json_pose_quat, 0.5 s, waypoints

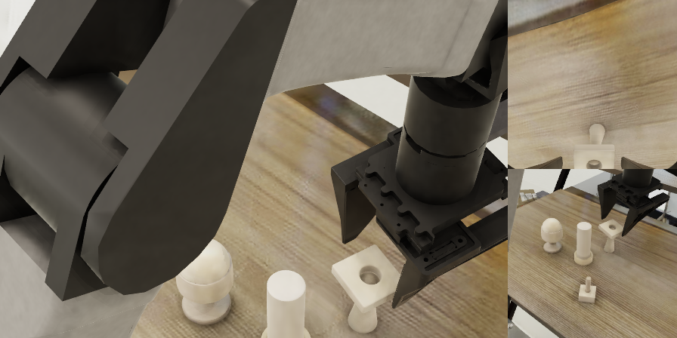R 361 14 76, 12 8 -99, -24 -97 -10, 66. Camera 7 -214 590, 49 51 -71, 72 -70 0
{"arm": {"position": [0.361, 0.014, 0.076], "rotation": [0.045, -0.990, 0.123, -0.055], "gripper": 0.066}}

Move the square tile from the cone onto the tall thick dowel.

{"arm": {"position": [0.353, 0.014, 0.067], "rotation": [0.044, -0.990, 0.123, -0.043], "gripper": 0.067}}
